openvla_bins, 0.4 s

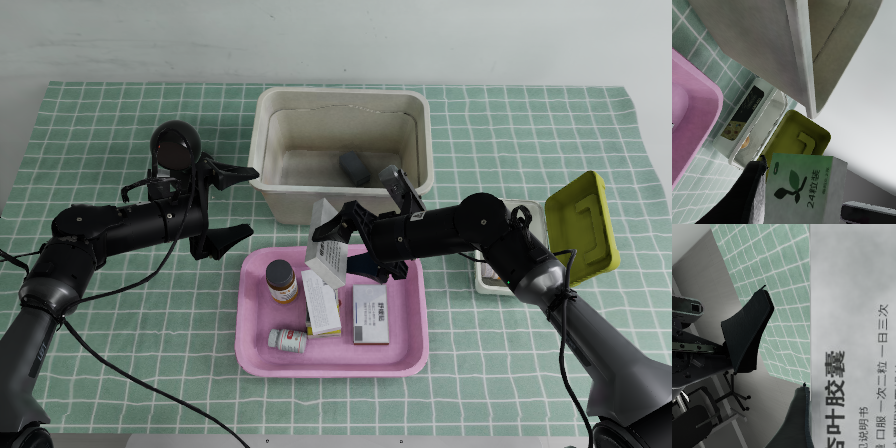R -2 36 684, -80 17 57, 53 63 56, 66. L -131 -30 704, 78 -22 59, 17 -83 -53, 90. Camera 862, 0 -46 -89

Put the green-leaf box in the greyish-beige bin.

109 104 103 107 88 165 154 131 132 87 127 150 113 232
